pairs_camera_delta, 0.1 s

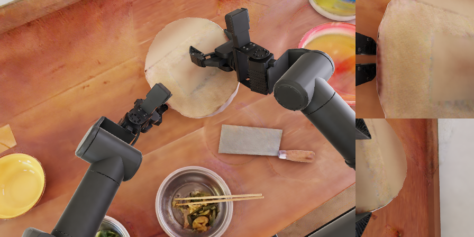R 82 -227 849, -45 -48 75, 86 -47 21, 108. L -53 -49 930, 31 -33 89, 73 68 -1, 15. Camera 893, 0 -34 -94

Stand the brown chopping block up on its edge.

R: position x=-40 y=+24 z=-21 rotation rx=+0.2 ry=-1.8 rz=-3.0 grip=-1 | L: position x=+15 y=-11 z=-10 rotation rx=+3.6 ry=+4.9 rz=-0.6 grip=+1
